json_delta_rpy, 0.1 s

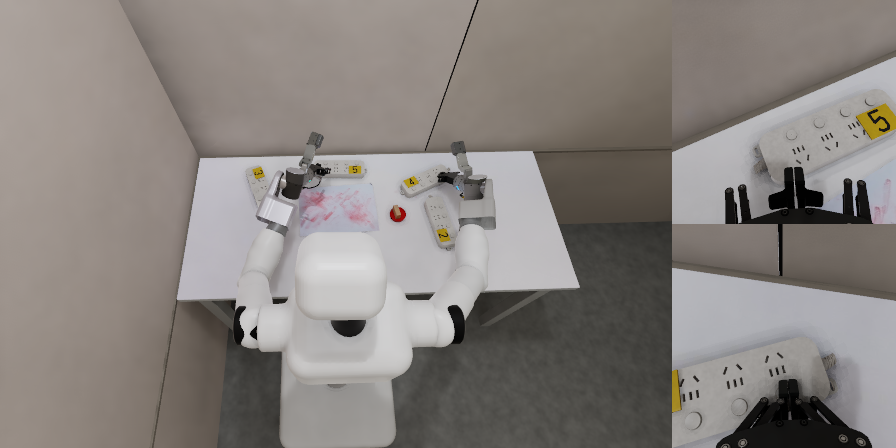R 666 -403 41, 69 17 -70, 24 -97 1, 0. L 667 81 94, 71 -28 -65, -36 -93 0, 0. Camera -179 31 1250, 46 -1 -89, -1 -100 1

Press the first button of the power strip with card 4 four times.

{"right": {"position": {"x": 0.6, "y": 0.4, "z": 5.9}}}
